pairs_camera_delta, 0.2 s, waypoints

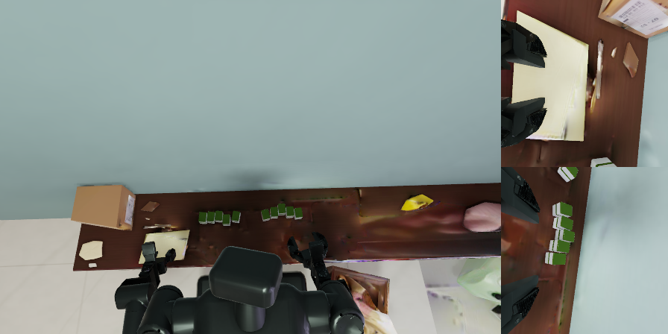R 221 284 1241, -15 -51 84, 98 -19 6, 82. L -402 391 1330, -7 -16 98, 99 -13 5, 51. Camera 1395, -1 -38 -93

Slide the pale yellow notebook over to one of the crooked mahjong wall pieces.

L: position x=+0 y=+3 z=+5 rotation rx=+0.6 ry=+0.2 rz=-0.3
